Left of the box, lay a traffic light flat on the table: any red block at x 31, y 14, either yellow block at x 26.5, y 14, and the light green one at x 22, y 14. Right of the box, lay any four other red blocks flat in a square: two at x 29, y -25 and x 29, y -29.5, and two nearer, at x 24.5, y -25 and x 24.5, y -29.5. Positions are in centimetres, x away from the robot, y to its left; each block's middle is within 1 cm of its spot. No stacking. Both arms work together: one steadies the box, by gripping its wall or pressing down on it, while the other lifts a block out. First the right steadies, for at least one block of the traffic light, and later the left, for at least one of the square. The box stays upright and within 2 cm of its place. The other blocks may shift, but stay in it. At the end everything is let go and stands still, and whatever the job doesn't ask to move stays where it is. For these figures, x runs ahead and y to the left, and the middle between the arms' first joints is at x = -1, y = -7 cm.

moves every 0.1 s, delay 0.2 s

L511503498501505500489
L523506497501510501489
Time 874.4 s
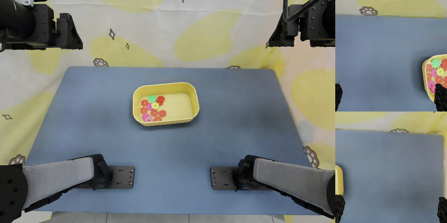C565 R572562322501586550600501497094 L435564325502588548600499498094

L538524501496521502462
L549537507493530502467
L554546509490540504460
L558550511489547506463
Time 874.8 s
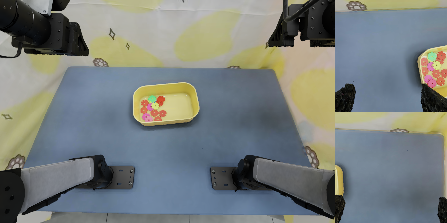C565 R572562322501586550600501497094 L444571324508591541598499482052

L558551512489552509469
L557550510490554512486
L558545511493555513500
L559543512496555513500
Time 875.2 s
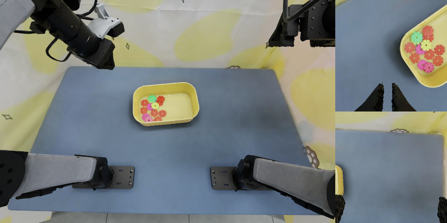C565 R572562322501586550600501497094 L462589327515597520579500438007

L555543512498552513500
L552542513500548512500
L539544509500538510500
L527547505500531509500
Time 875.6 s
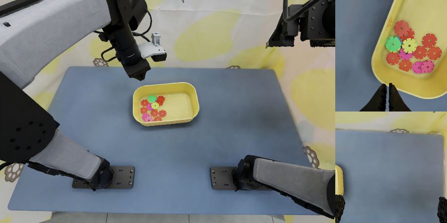C565 R572562322501586550600501497094 L481606329508600504536501407006

L514543503500518506500
L505541500499508504500
L503532499498504500500
L504524499498504497500
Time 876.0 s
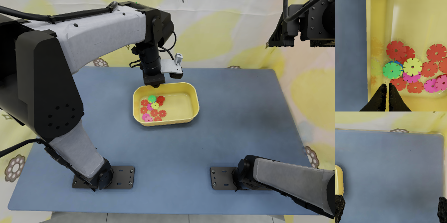C565 R572562322501586550600501497094 L487619331503600503515502401006

L504515499498504497500
L504510497497504498500
L504507495496503498500
L502507493495503499500
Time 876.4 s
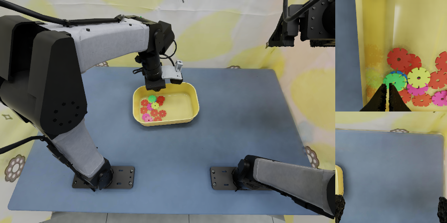C565 R572562322501586550600501497094 L488624332504600505513504401006

L502507492495503499500
L502506492495502499500
L502506492495502499500
L502506491495502499500
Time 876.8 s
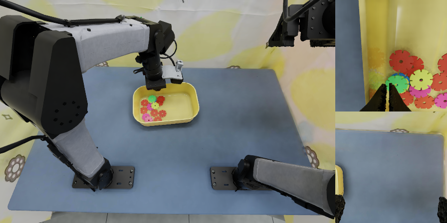C565 R572562322501586550600501497094 L489624332505600505513505401006

L501506491495502499500
L501506491495502499500
L501506491495502499500
L501506491495502499500
L501506491495502499500
L504512486493503499500
L507517482492505499500
L507521482492505499500
L507521484493504499500
L508519486495504499500
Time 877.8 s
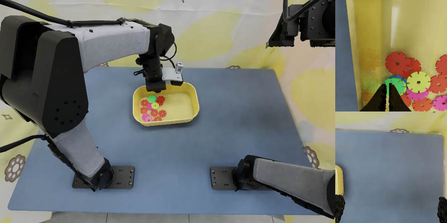C565 R572562322501586550600501497094 L488627330505600502512501401006

L508516487495504498500
L507515489496503498500
L506514490496503499500
L505514491496501499500
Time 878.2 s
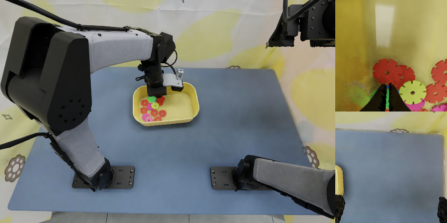C565 R572562322501586550600501497094 L489632328505600499510499401006

L505515492496499499500
L505514492496499499500
L505512493496499500500
L508509491497499500500
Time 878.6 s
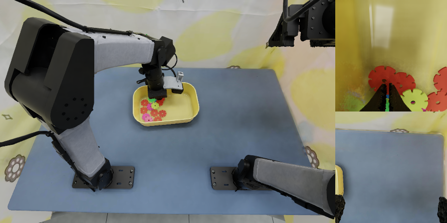C565 R572562322501586550600501497094 L490635328506600499510498401006

L511509488496499500500
L514509486496500500500
L516510484496500500500
L517510483496500500500
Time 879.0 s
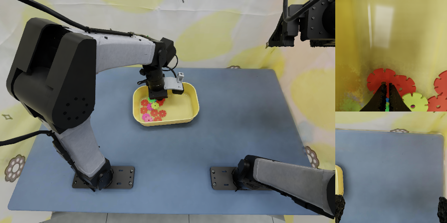C565 R572562322501586550600501497094 L491635327505600499511499401006

L519510482495500499500
L522510485496500498500
L524510488497500497500
L523510488496499497500
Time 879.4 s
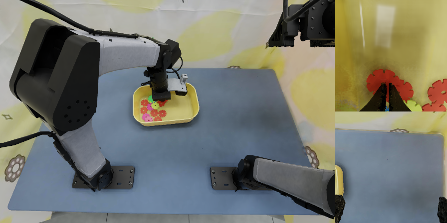C565 R572562322501586550600501497094 L494635326505600501510500401006

L523511487496499497500
L521511486495499498500
L520511485495499498500
L517510487496499500500
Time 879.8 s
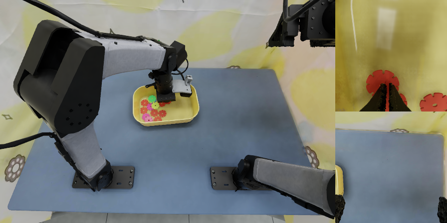C565 R572562322501586550600501497094 L499635325506600502510502401006

L513510489497499503500
L510509490497499503500
L508509491497499502500
L503491494499498502500
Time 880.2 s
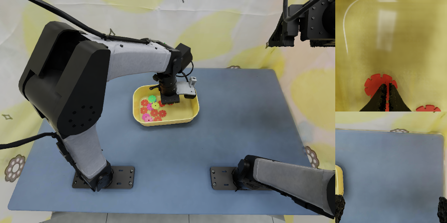C565 R572562322501586550600501497094 L502636324506600503510503401006

L500473496502497502500
L495465500502498501500
L489458505502499501500
L488453505502493501524
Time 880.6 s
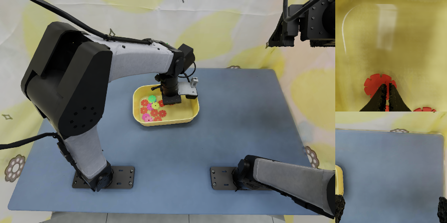C565 R572562322501586550600501497094 L502634323505600504511503401006

L488454503501486501524
L488460500500485501526
L487465499499485502514
L491488495497491501507
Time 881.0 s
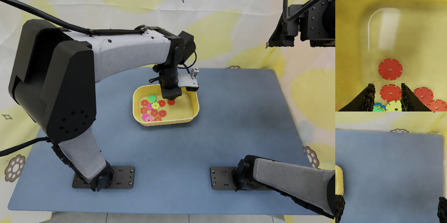C565 R572562322501586550600501497094 L502624326506600506518505402036

L495509493494496501500
L496511492495498501500
L497510492495498501500
L498506495496498500500
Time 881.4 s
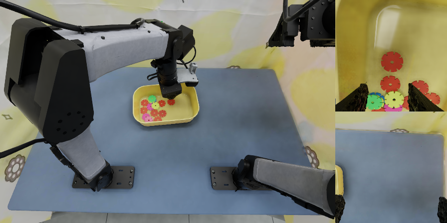C565 R572562322501586550600501497094 L500623325505600505523503403042

L499505496497498500500
L499504496497498500500
L499505496497498500500
L498504496497498500500
L498504496497498500500
L498504496496498500500
L499504496497498500500
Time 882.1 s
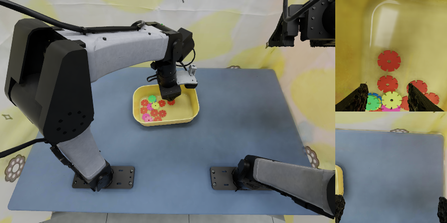C565 R572562322501586550600501497094 L500624325505600504523503403042

L499504496497498500500
L499504496497498500500
L498504496497498500500
L495483498499500501500
L491463500502501503500
L480473501502507505500
L469489501502513507500
L466513496499514509500
L469530492496514511500
L486526494497511505500
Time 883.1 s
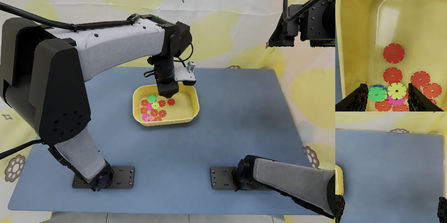C565 R572562322501586550600501497094 L495622325502600503517503401042

L499520498498508500500
L501512501499505499500
L501507501500503499500
L500503500
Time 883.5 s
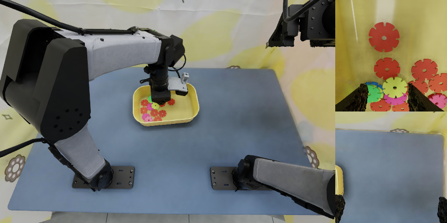C565 R572562322501586550600501497094 L492629323498600501509501400042

L499503498
L499501498
L499501497
L498501497
